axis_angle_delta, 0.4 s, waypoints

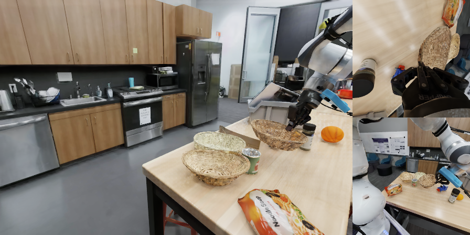R 440 -232 133, 11 47 -87, 12 87 48, 6. Camera 71 502 400, 84 -44 -31, -47 -88 0

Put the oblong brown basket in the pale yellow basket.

position: 15.7 6.3 0.4; rotation: -0.03 0.09 1.00 26.9; gripper: 0.0
